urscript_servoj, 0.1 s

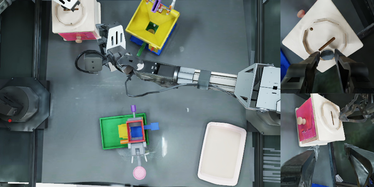R joints -12 31 -10 -72 28 29, 229 151 171, 59 66 -46, 67 -9 73, 44. L joints 58 6 9 1 68 7, 339 262 152, 9 -6 -99, 63 77 1, 28. Camera 6 -4 876, 5 3 -100, 1 -100 -3
servoj([-0.2073, 0.5442, -0.1815, -1.2576, 0.4941, 0.5143]) # right
rq_move(65) # right
servoj([1.0209, 0.1076, 0.1651, 0.0090, 1.1822, 0.1137]) # left
rq_move(133) # left

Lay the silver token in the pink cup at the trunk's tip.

servoj([-0.1918, 0.5369, -0.1933, -1.2603, 0.4827, 0.5189]) # right
rq_move(66) # right
servoj([1.0178, 0.0937, 0.1470, 0.0035, 1.1902, 0.1122]) # left
rq_move(255) # left
